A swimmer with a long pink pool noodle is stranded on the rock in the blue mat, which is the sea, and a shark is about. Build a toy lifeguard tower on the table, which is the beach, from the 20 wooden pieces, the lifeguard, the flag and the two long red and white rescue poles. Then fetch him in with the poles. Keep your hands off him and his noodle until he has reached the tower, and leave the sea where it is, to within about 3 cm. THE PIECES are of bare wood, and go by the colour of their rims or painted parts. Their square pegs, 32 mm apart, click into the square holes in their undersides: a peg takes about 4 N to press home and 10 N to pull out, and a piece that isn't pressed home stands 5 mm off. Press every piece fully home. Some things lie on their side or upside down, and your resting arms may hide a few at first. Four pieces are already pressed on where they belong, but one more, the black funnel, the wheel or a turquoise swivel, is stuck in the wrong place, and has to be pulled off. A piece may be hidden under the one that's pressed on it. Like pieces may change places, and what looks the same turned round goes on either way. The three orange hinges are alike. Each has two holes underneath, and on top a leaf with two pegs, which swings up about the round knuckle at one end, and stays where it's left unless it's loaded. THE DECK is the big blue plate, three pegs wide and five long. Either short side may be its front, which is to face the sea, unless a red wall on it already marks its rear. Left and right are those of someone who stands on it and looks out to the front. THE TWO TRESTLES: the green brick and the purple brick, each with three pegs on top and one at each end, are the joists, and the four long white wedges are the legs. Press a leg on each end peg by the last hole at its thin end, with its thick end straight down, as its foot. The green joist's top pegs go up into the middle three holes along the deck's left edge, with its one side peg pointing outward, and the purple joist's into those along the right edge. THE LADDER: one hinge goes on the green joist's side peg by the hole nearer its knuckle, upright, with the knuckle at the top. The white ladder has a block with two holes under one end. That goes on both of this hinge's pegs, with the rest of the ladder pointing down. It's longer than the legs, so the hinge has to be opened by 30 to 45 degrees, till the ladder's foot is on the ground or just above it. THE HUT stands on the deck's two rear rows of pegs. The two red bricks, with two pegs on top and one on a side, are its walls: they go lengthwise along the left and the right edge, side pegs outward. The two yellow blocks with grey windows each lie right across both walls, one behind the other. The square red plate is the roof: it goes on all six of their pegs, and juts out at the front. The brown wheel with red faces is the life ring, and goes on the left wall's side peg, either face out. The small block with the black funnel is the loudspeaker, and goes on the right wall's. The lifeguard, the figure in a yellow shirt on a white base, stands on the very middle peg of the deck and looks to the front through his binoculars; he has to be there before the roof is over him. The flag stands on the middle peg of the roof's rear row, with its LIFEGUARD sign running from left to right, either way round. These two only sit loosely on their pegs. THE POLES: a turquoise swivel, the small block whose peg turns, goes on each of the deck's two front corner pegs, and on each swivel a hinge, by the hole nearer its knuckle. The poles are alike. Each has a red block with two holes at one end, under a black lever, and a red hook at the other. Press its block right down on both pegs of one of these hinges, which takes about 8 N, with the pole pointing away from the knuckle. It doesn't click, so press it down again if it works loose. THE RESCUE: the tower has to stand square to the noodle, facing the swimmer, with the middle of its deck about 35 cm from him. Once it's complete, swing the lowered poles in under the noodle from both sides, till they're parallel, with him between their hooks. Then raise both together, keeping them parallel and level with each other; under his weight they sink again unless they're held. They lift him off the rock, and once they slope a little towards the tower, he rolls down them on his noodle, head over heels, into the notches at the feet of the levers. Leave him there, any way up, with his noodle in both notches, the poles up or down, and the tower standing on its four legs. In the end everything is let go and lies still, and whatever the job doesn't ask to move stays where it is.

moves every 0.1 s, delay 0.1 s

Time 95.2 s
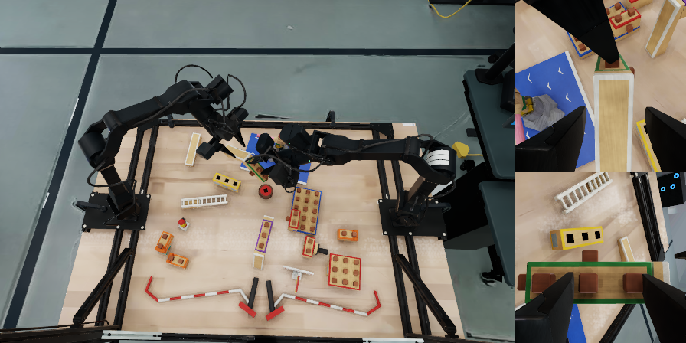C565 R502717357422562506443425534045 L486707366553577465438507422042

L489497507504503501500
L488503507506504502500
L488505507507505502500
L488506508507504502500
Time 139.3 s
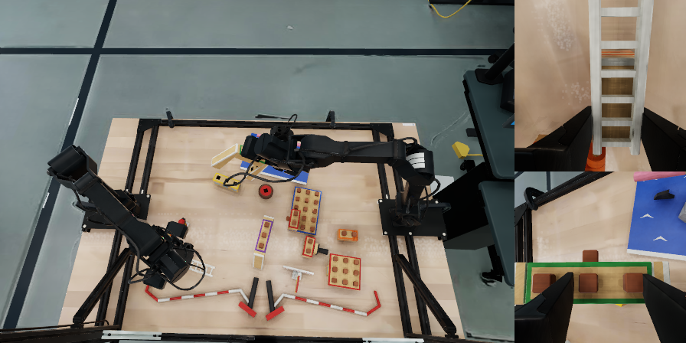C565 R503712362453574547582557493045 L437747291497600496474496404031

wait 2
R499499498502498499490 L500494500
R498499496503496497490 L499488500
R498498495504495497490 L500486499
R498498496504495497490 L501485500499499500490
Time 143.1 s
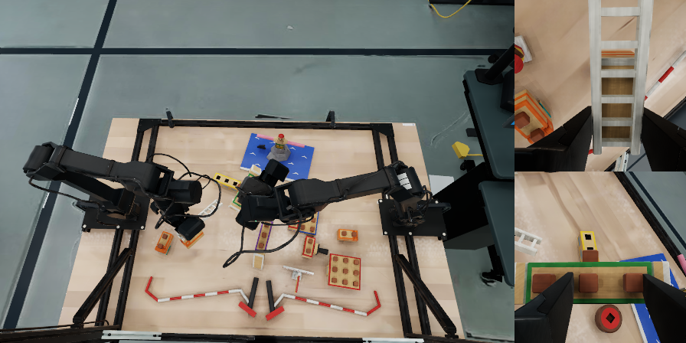C565 R497704333450564558549465580045 L451723307522588458574457448031

R500496491508493494490 L509494507492486498490
R500497493506495495490 L511494509490483498490
R499499497502498498490 L511494509490484499490
L507495507494490499490
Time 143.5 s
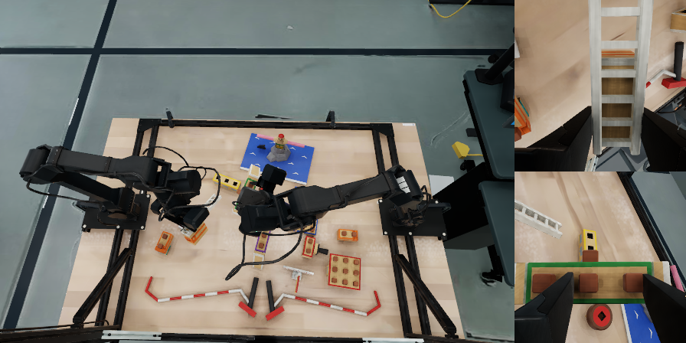C565 R497702329450563560540455580045 L454721310533582454582451472031

L506495507494490498490
L508495508493488498490
L507496507494490498490
L507495507493491498490
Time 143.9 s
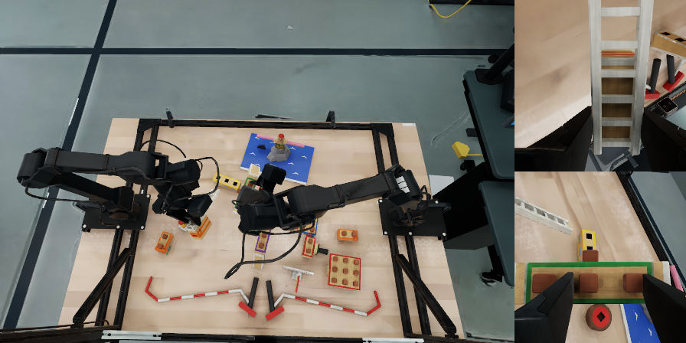C565 R497702330450563560540455580045 L457720313540578453584448486031

L508494509492489497490
L507495508493490498490
L507494508493490498490
L508493509492489497490
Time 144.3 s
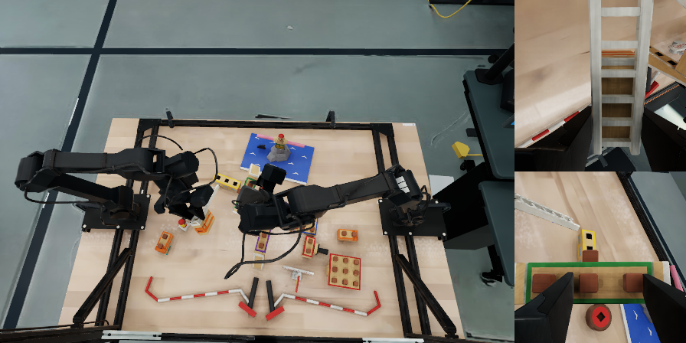C565 R497702330450563560540455580045 L459718316550572452583445504031

L507494509493490497490
L506494509493490497490
L506493510492490497490
L506493510492491497490
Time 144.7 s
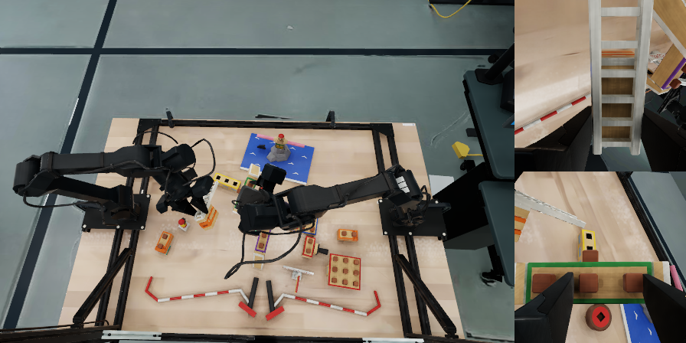C565 R497702330450563560540455580045 L461716320558566453580443520031

L506493510492491497490
L506492511492490496490
L505493511492490496490
L505493511492491496490
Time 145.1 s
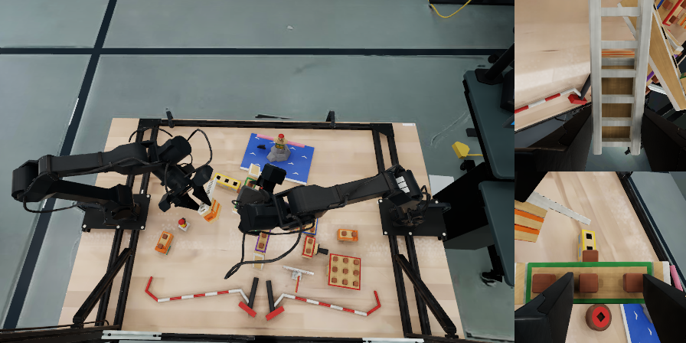C565 R497702330450563560540455580045 L464714324568558454574444538031

L505492512492492496490
L504491513492491496490
L504492513492491495490
L503492512491492495490
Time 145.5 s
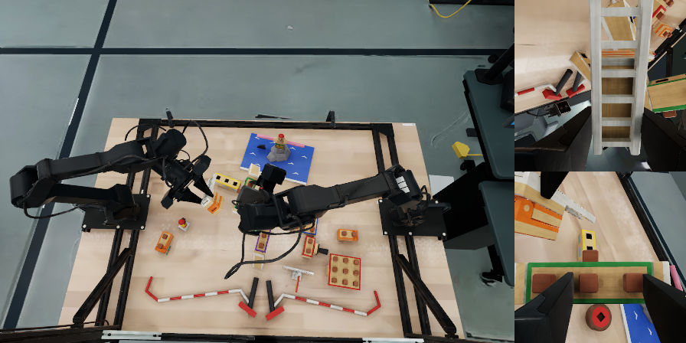C565 R497702330450563560540455580045 L465712329576549458565445552031

L503492512491492496490
L502494507495495497490
L502494508495495497490
L501493510493494496490
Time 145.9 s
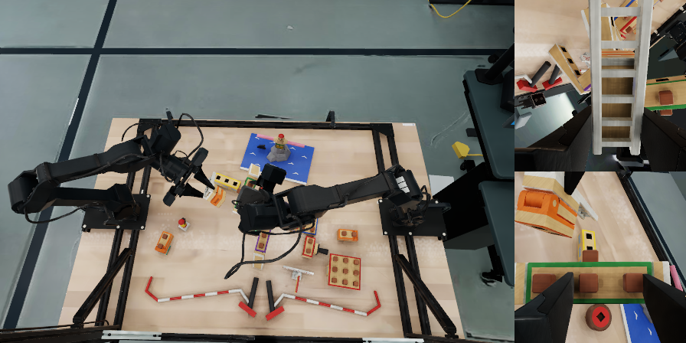C565 R497702330450563560540455580045 L466709333582541461557448564031

L501492512492493495490
L501494509494495497490
L502495508495495497490
L502495508495495496490
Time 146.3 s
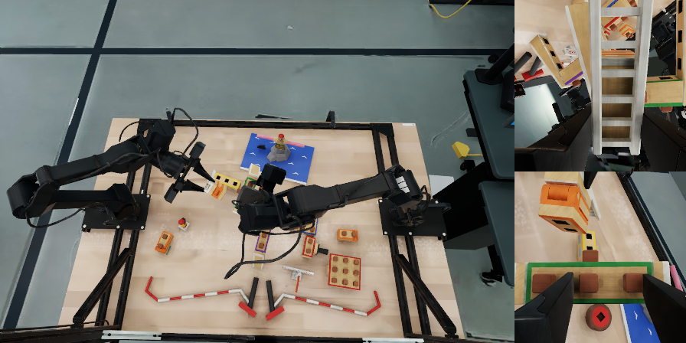C565 R497702330450563560540455580045 L467707337587534464548452573031

L502494508494495496490
L502494507495496497490
L502495507495496497490
L503497503497497498490
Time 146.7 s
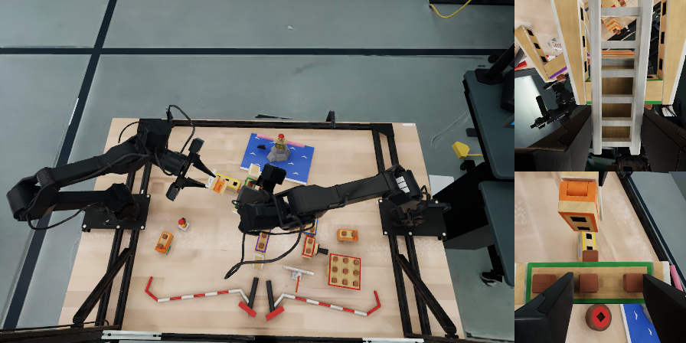C565 R497702330450563560540455580045 L468705340591527468541455579031

L505500500
L506500499499499499490
L505500500
L504501500
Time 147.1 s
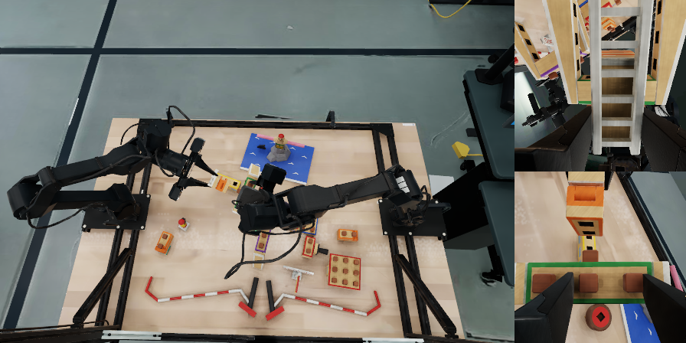C565 R497702330450563560540455580045 L469705340592525470539457581031

L505500499
L505500499499500499490
L505500499
L505500500499499499490
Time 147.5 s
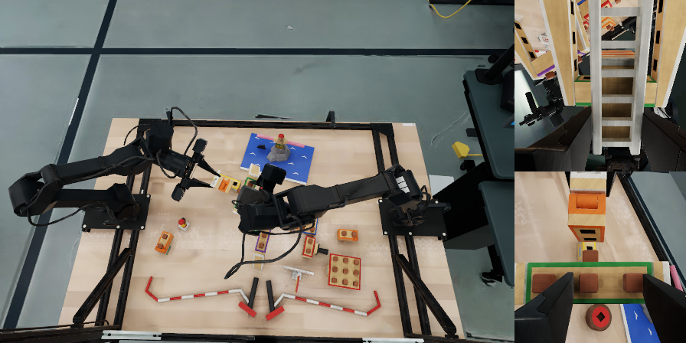C565 R497702330450563560540455580045 L471705339592524470538457582031

L505499499
L505500499
L505500500499499499490
L504499499
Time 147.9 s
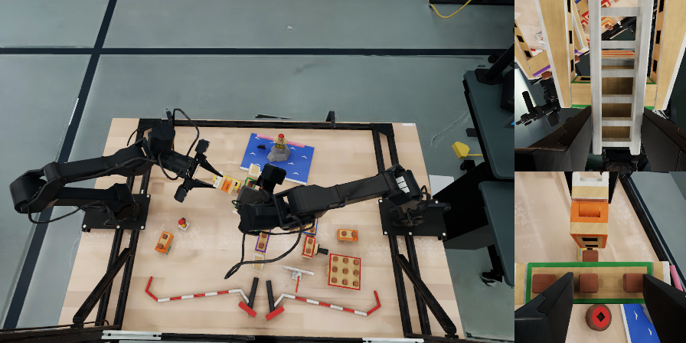C565 R497702330450563560540455580045 L473706339593523470537458583031

L502499500
hold
hold
hold
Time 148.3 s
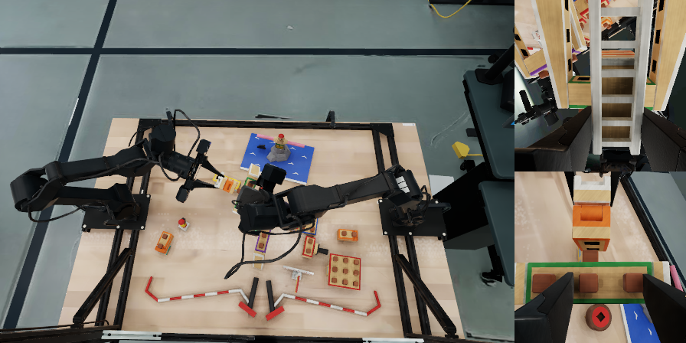C565 R497702330450563560540455580045 L474706339593523471537458583031

hold
L500498498500499498490
L500497496501499497490
L502499497
L503500499
L504500499
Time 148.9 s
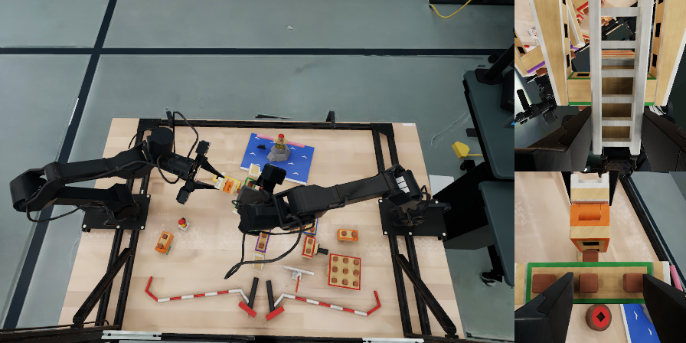C565 R497702330450563560540455580045 L474705338594520471535457583031

L504501498
L504501498
L504501499
L504501499
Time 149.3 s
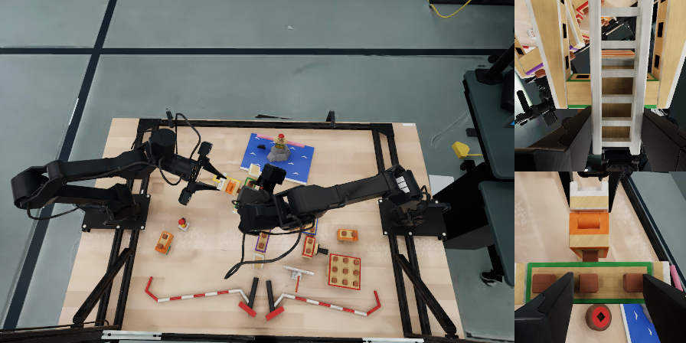C565 R497702330450563560540455580045 L476706337594521471535456583031

L504500499
L503501499
hold
hold
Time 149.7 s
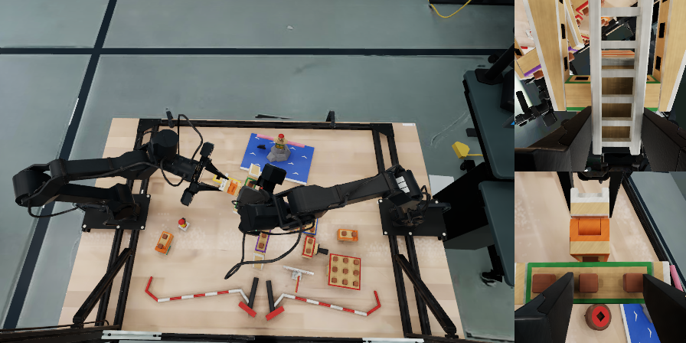C565 R497702330450563560539455580045 L477706337594521471535456583031

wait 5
L502500499
L503501499
L503500499
R500498501500500501490 L502500499
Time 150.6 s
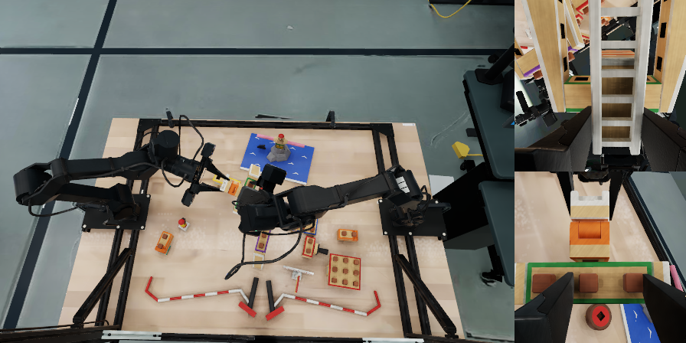C565 R497702330450563560539455580045 L478706337594521471535456583031

R499497502500500502490 L501501499
R499497502 L501501499
R499497501 L500501499
R499497501
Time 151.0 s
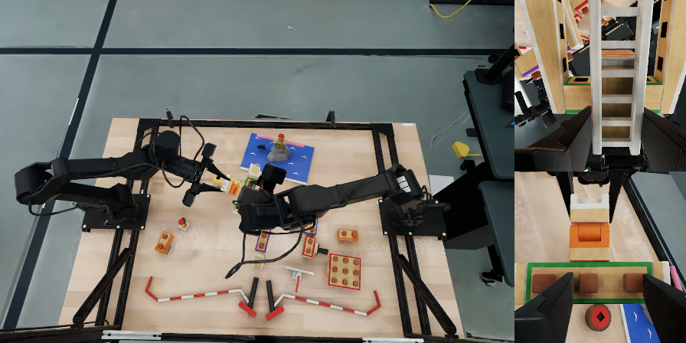C565 R497702330449562559539455580045 L478706337594520472535456583031

R499497502
R499499500 L499500500
R500501499500501500490
R501502499 L499499500
R500501500500500500490
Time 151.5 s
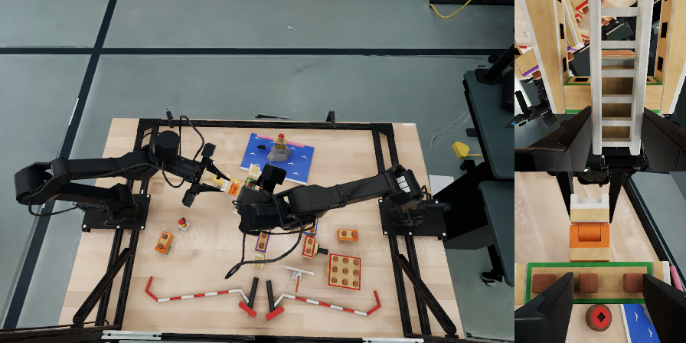C565 R497702330449562560540456580045 L478706337594520471535456583031

R500501500
hold
hold
hold
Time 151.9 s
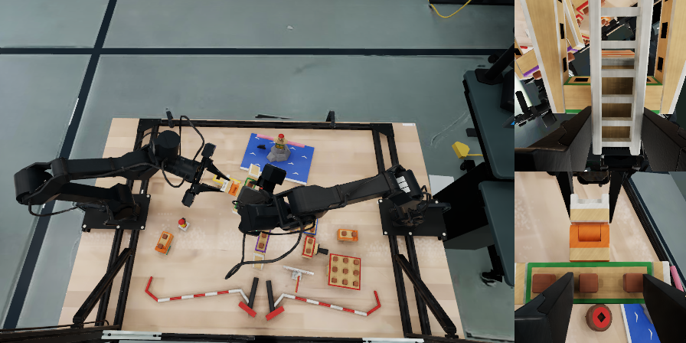C565 R497702330449562560540456580045 L478706337594521471535457583031

L499500500501498502490
L499499500502497504490
L499498500504495509490
L498498500506493512490
L498498499507492513490
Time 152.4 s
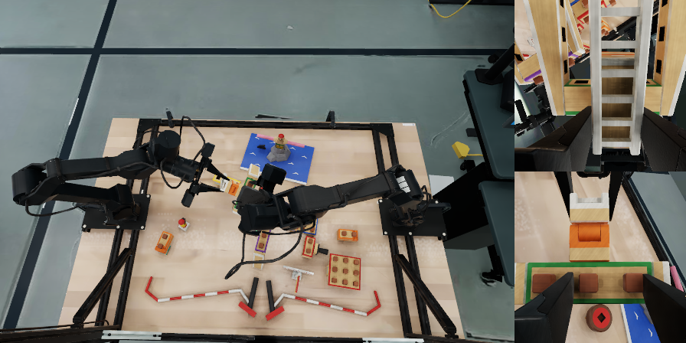C565 R497702330449562560540456580045 L478705336592532478535456583031

L498498499506492514490
L499497499506491515490
L499497499507491515490
L499497499506492513490
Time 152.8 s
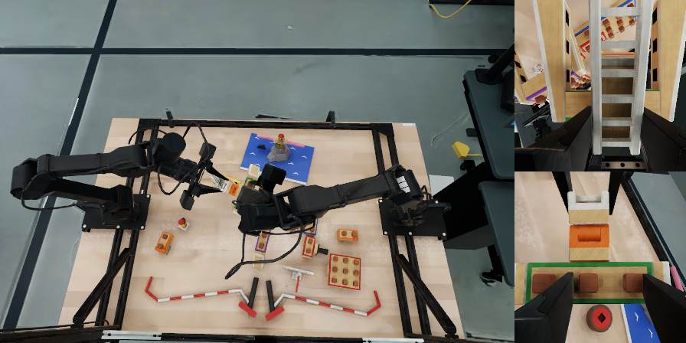C565 R497702330449562560540456580045 L477703335586551493534454582031

L499498500505493511490
L499499500503496506490
hold
hold
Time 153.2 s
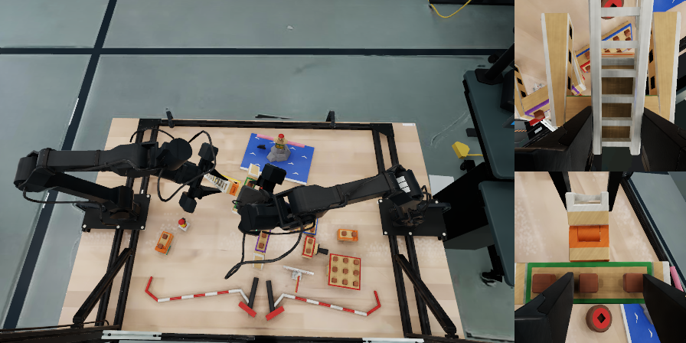C565 R497702330449562560540456580045 L477702335581559501534454582031

hold
L499501500500500500514
L500501500500500500512
L500501500500500500510
hold
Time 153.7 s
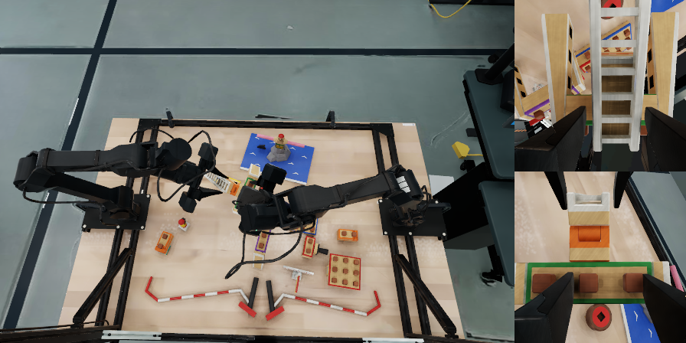C565 R497703330450563560540455580045 L477702335581559501533453582041

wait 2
L495497500
L490493500
L491492500
L492492500
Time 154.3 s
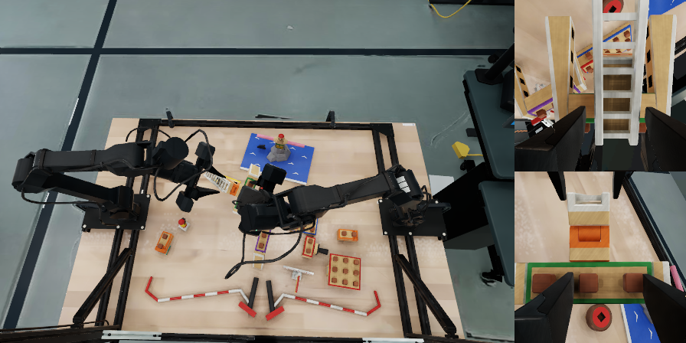C565 R497702330449562560540456580045 L474701335580559501534453582042

L490491500
L488490500
L491492500
R499503496497499499490 L496495500
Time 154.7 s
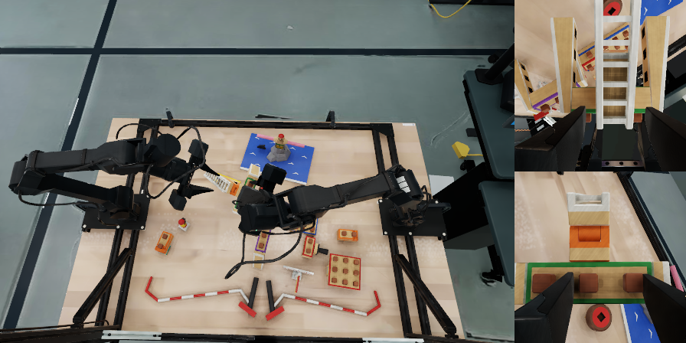C565 R497702330449562560540456580045 L471698335580559501533453582042

R497507493494498499490 L499498500
R496510490491497499490
R496510489490496499490
R497508490491497499490
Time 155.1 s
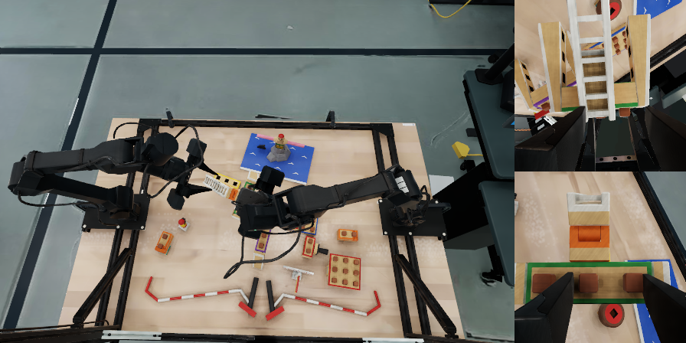C565 R496705327449568552537462585045 L470697335581559501533453582042

R497508489491497499490
R497508489490498499490
R497509487490497498490
R498506492493498499490
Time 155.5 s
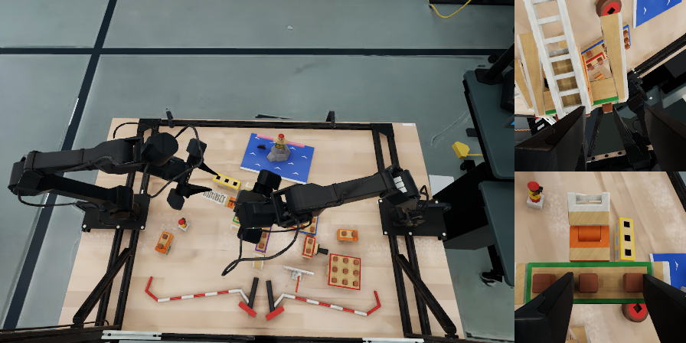C565 R495708322448575541534473590045 L470697335581559501533453582042

R499507491493498499490
R498508489491498498490
R498509487490497498490
R499507490493497499490
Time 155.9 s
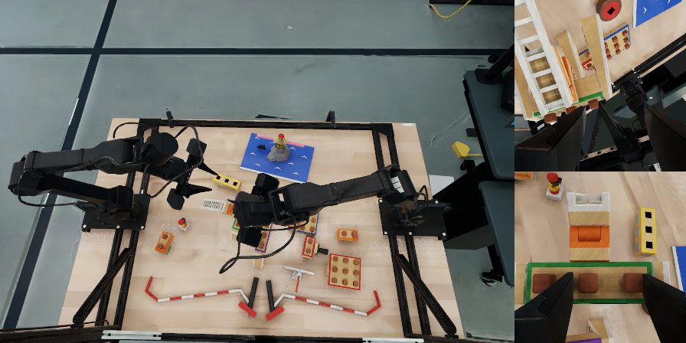C565 R494712318449581530530485594045 L470697335581559501533453582042

R500508491494498499490
R499507491493498499490
R499508491493498499490
R499508492494498499490
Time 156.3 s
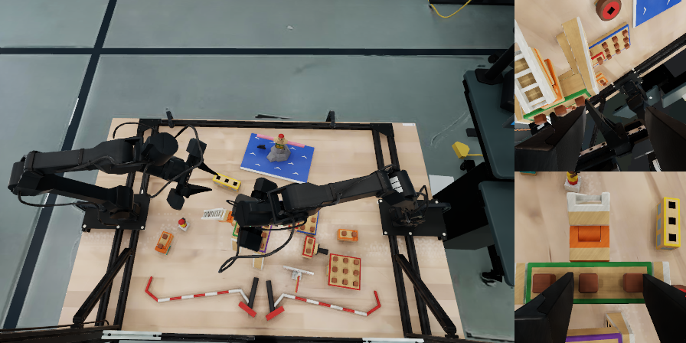C565 R494714315449583522528492596045 L470697335581559501533453582042

R500508493495499499490
R500505494496499499490
R500505496
R500505498
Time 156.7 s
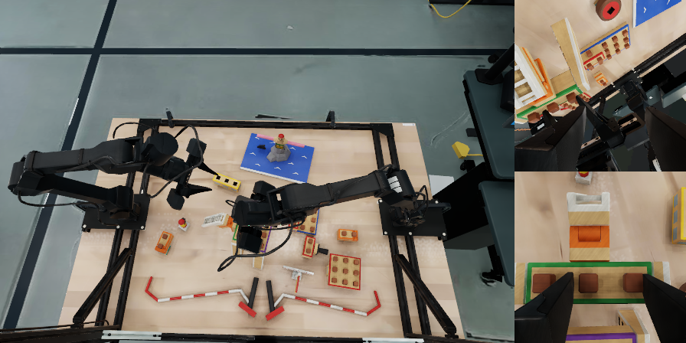C565 R494717313450585516527497596045 L470697335581559501533453582042

R500507499
R500506498499500500490
R500505499
R500504499499499500490
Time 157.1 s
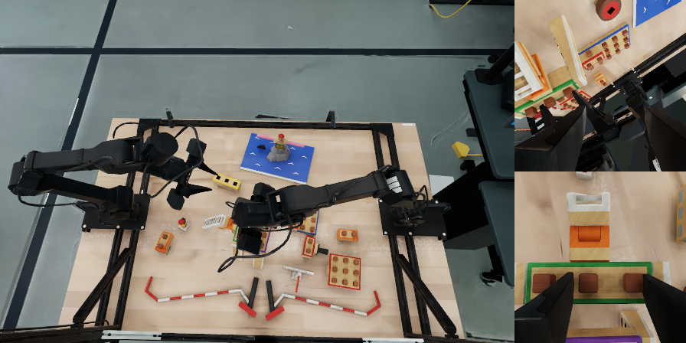C565 R494720312450585516527498596045 L470697335581559501533453582042

R500504499
R500505499499499499490
R500504499
R500504499
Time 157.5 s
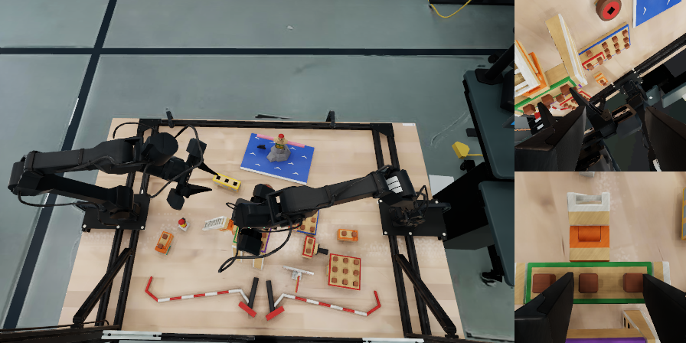C565 R494721312451586515527499596045 L470697335581559501533453582042

R501505499499500500490
R500505498
R500505498
R500505498
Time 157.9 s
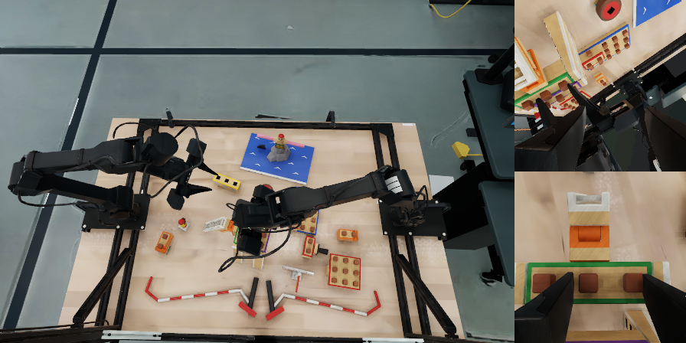C565 R494723312451586514526500596045 L470697335581559501533453582042

R500503499
hold
hold
hold
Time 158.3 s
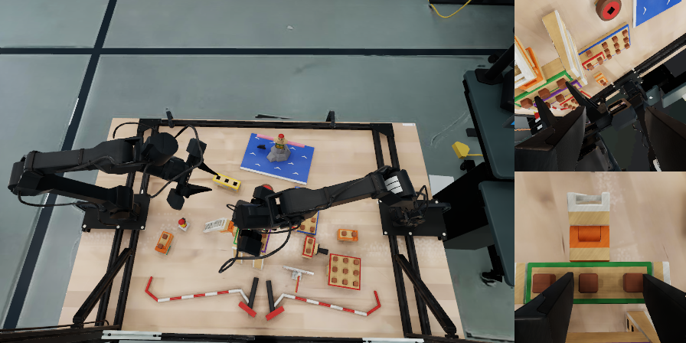C565 R494724312451586514526500596045 L470697335581559501533453582042

R500503500
R500504500499499500490
R500503500
R500503500
R499503500
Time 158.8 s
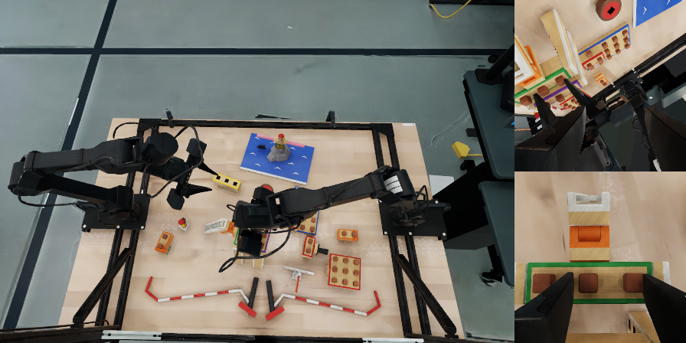C565 R494726311451586513526501597045 L470697335581559501533453582042

R500503500
R500501500
R500501500
R500501499
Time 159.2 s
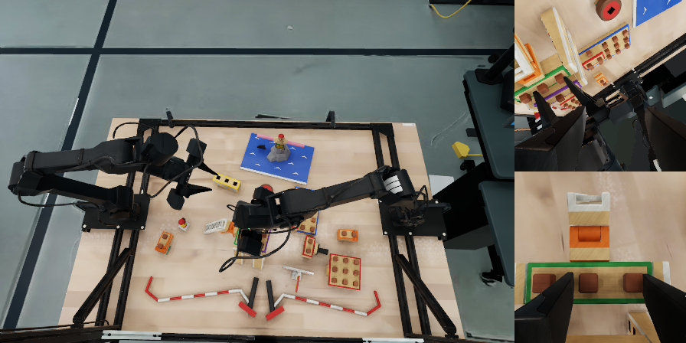C565 R494727312451586513526501597045 L470697335581559501533453582042

R500502500
R500502500
hold
hold
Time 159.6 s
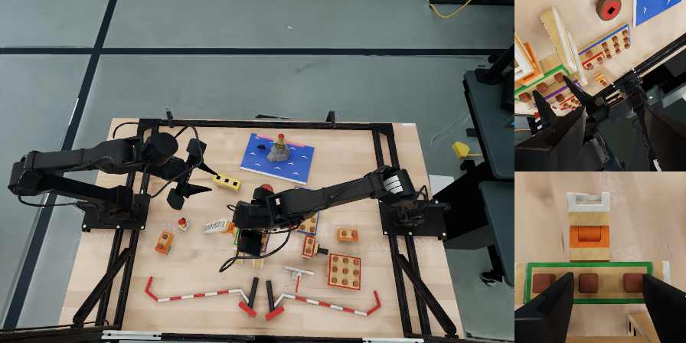C565 R494727312450586513526501597045 L470697335581559501533453582042

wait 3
R500501500500500500515
R500500500500500500515
R500501500500500499513
hold
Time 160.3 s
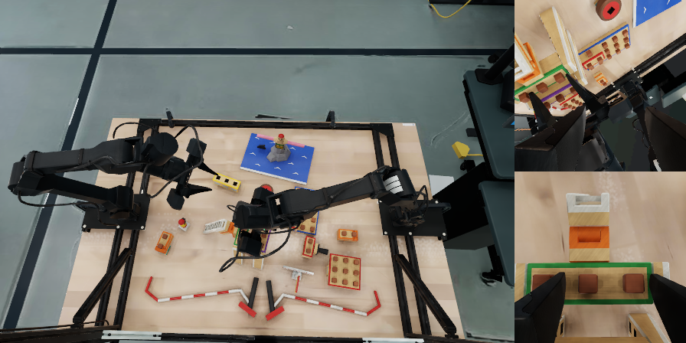C565 R494727312450586513526501597058 L470697335581559501533453582042

hold
hold
hold
R504492499
R509485498
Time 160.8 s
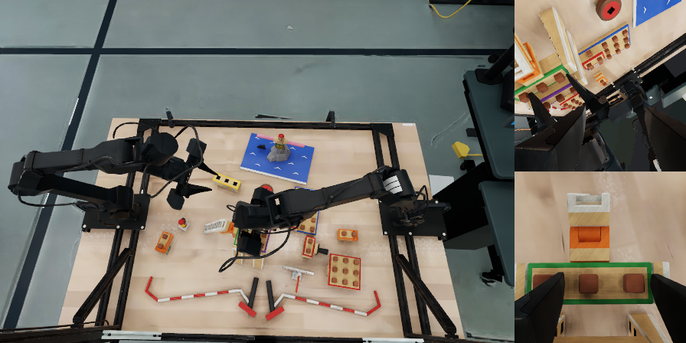C565 R494727312451586513526501597059 L470697335581559501533453582042

R517475498
R523470499
R529478506
R532489513500499499500
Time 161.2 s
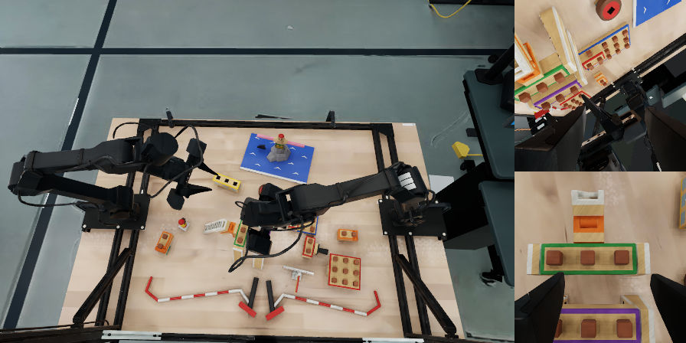C565 R501717311450586512525501597059 L470697335581559501533453582042

R534495516
R521496510
R521501509500499500500
R527506512
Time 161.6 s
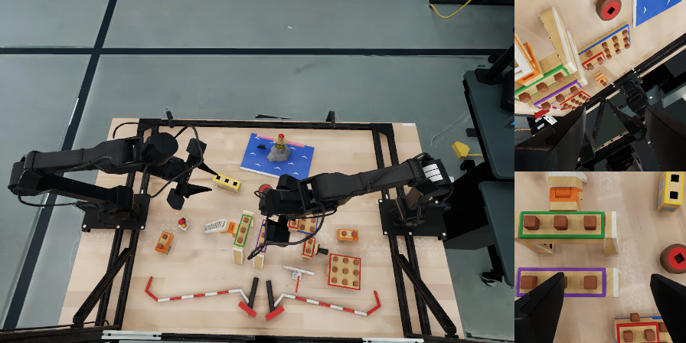C565 R512715316451586512525501597059 L470697335581559501533453582042

R533507515501499499500
R522504510
R522507509500499500469
R527511510499498500469
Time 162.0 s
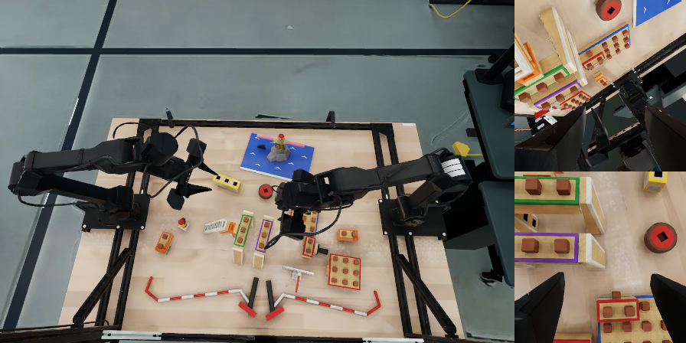C565 R523717321451587512524500597053 L470697335581559501533453582042

R532514513500499499480
R522509508
R521512506
R525515508500499500500
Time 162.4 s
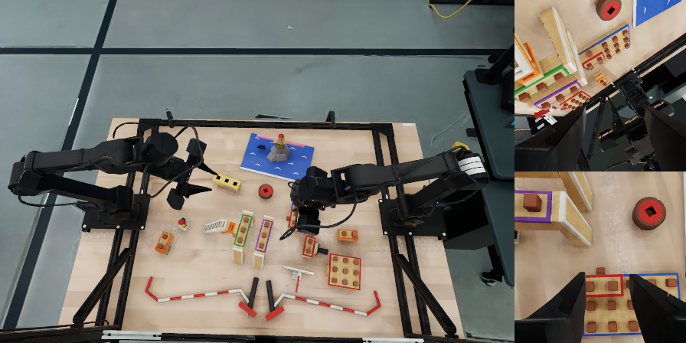C565 R533721325452587511523500597028 L470697335581559501533453582042

R530520509
R520513506
R518516505500499500500
R520520506
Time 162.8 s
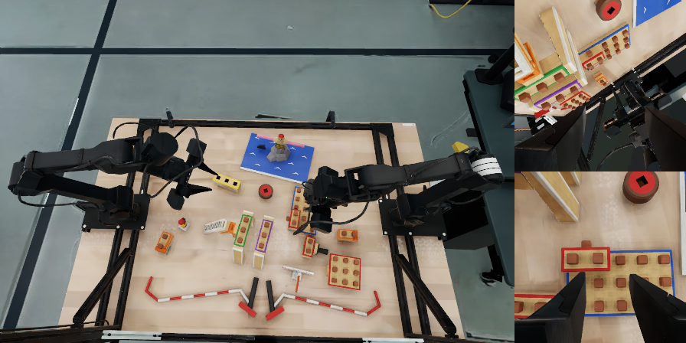C565 R543727328452587511522500598028 L470697335581559501533453582042

R521523506
R517518505500499500500
R510516503
R504515503
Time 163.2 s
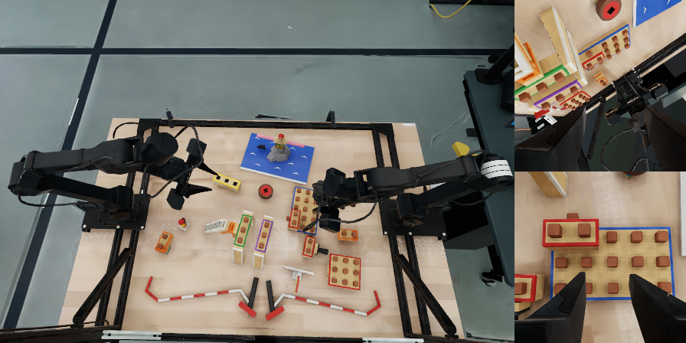C565 R550735330452587510521500598028 L470697335581559501533453582042

R501512502
R501510501
R501508501
R501507501
